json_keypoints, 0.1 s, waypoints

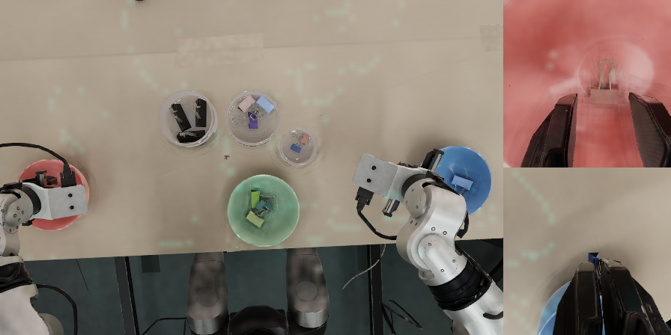R 312 -248 96, 24 -10 -96, 91 -33 26, 3. L 289 369 28, 8 6 -99, -100 1 -8, 31. Camera 338 -4 722, -2 1 -100, -3 -100 -1
{"right": {"points": [283.1, -236.6, 211.5, 302.0, -244.7, 92.8, 322.6, -252.2, 98.7]}, "left": {"points": [279.5, 361.7, 147.9, 264.0, 368.8, 26.4, 314.9, 368.3, 30.6]}}

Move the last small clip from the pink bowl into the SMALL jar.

{"right": {"points": [298.9, -139.7, 207.1, 326.5, -148.6, 90.3, 344.7, -153.8, 96.7]}, "left": {"points": [279.1, 364.6, 135.2, 263.8, 373.6, 13.9, 313.3, 373.1, 17.8]}}
